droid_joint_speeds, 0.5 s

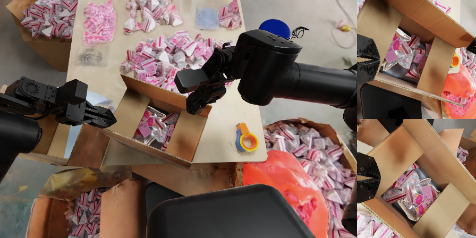R joints -81 -43 77 -122 -25 58 66, 378 -36 431, -12 36 -92, 96 29 -2, 0. L joints -23 68 -17 -123 13 35 -85, 369 228 436, -6 -53 -85, -100 9 1, 0. Camera 164 31 1030, 30 -4 -95, -12 -99 0

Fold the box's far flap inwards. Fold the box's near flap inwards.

[-0.02, -0.01, 0.01, 0.05, 0.01, -0.05, 0.02, 1.00, 0.11, 0.06, 0.10, -0.03, 0.05, -0.02, 0.04, 1.00]
